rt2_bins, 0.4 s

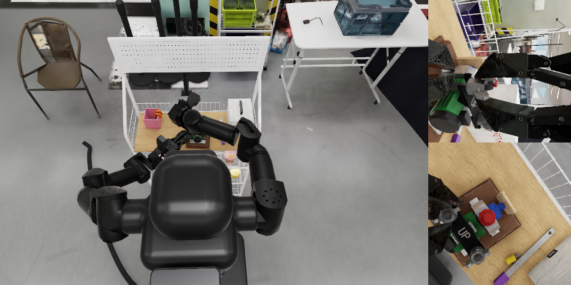R 535 36 129, 22 -15 -96, -60 -80 -1, 22. L 553 49 75, 74 -66 -13, -67 -74 0, 0. Camera -196 -49 1268, 50 -3 -87, -3 -100 2

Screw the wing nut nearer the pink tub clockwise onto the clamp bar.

0 128 129 127 129 128 115 255 128 128 128 128 128 128 255
